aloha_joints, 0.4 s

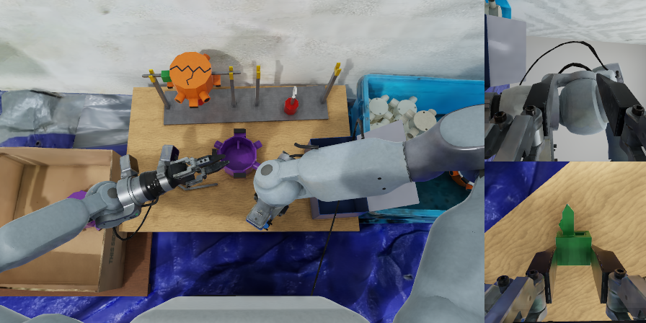R joints 22 63 -94 111 0 -30 -54, 293 -63 205, -1 0 -100, 57 82 -1, 29. L joints 19 -21 63 -102 -134 25 51, 364 56 446, 28 -94 17, 6 19 98, 38. Camera 143 1 1184, 28 1 -96, 0 -100 -2
[0.338, -0.368, 1.094, -1.782, -2.339, 0.429, 0.895, 0.37, 0.379, 1.102, -1.640, 1.936, 0.000, -0.526, -0.936, 0.28]

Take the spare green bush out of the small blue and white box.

[0.338, -0.368, 1.094, -1.782, -2.339, 0.429, 0.895, 0.37, 0.353, 1.111, -1.653, 1.909, -0.018, -0.533, -0.909, 0.00]
